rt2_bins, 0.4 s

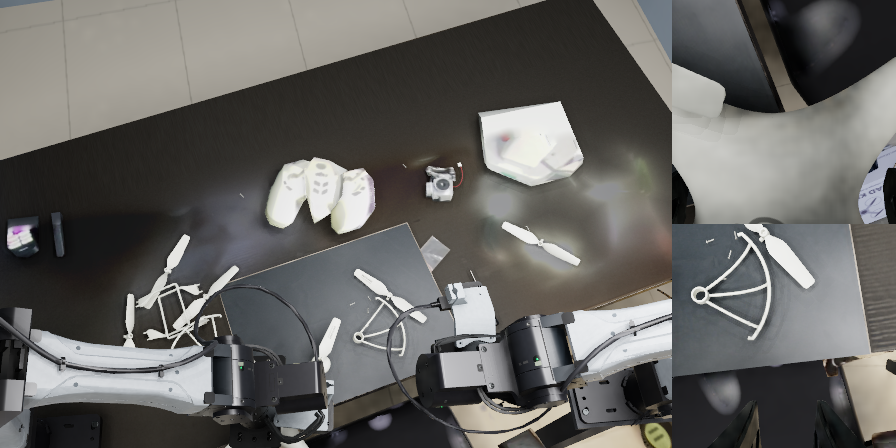R 54 -149 121, 38 21 -90, 14 -98 -17, 28. L 6 103 41, 0 -8 -100, -100 7 0, 98. Camera -162 13 1010, 43 -3 -90, -8 -100 -1

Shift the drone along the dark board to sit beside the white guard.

0 127 128 128 128 128 128 182 128 128 128 128 128 128 1
